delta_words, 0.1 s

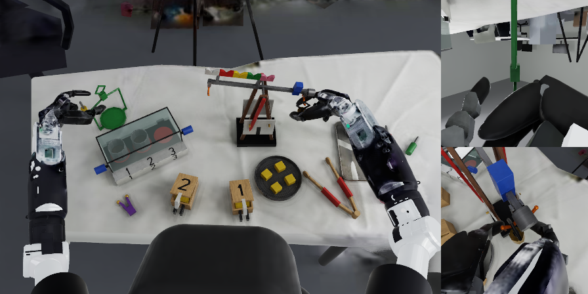R 181 768 520, -69 66 28, 49 15 86, 35, tips 20 -1 148, 13 54 147, 0 30 93, -13 21 91, -33 33 93. L -315 776 555, 67 18 72, -73 0 68, 45, tips 19 -1 149, 29 67 138, 28 31 78, 40 30 74, 52 32 72. Camera 895, 0 88 48, 100 0 0

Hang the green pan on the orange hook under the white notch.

R right 0 tipaway 0 open 8t500500500i500500500 L right 0 close 3t500499500i500500500
